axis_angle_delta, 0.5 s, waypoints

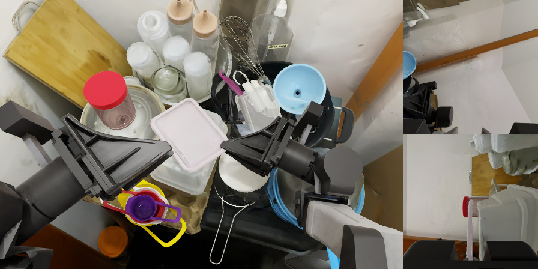R 384 30 241, 20 97 10, 5 9 -99, 5. L 273 93 396, 80 -58 17, -30 -14 94, 34. Camera 125 -6 729, 48 15 -86, 28 -96 -1

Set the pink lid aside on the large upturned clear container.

right position: -0.1 -0.2 -1.2; rotation: 0.80 0.50 -0.34 2.1; gripper: 0.0
left position: 0.0 0.0 0.0; gripper: 3.4
